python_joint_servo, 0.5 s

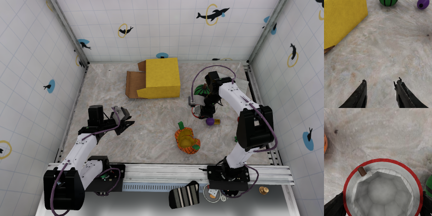R joints 15 97 73 -62 -17 -75, 299 -183 110, 0 31 -95, 100 -3 -1, 77. L joints -1 54 23 -17 48 37, 233 180 131, 46 -73 -50, -84 -54 1, 32. Camera -165 -14 946, 50 4 -87, 2 -100 -3
right.servo_j([0.261, 1.698, 1.281, -1.079, -0.303, -1.302])
right.gripper.move(0.077)
left.servo_j([-0.014, 0.945, 0.406, -0.289, 0.832, 0.653])
left.gripper.move(0.032)

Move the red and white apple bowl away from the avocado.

right.servo_j([0.439, 1.852, 1.401, -1.077, -0.344, -1.421])
right.gripper.move(0.072)
